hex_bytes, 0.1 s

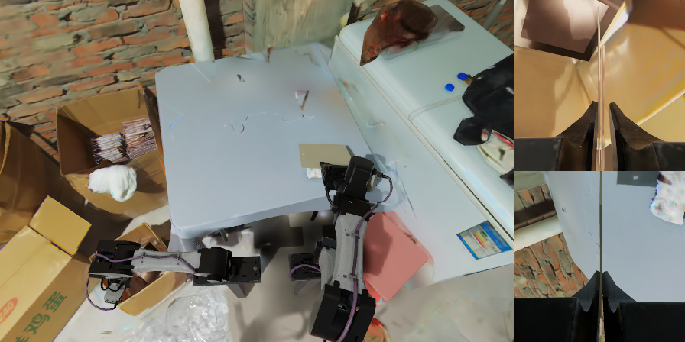R 197 787 446, 1 55 84, -2 84 -55, 2. L -587 1294 226, -32 95 5, -93 -33 15, 10. Camera 1639, -2 88 48, 100 2 0

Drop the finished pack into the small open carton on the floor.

800800800800800800FFF8007FB800800800800FFF
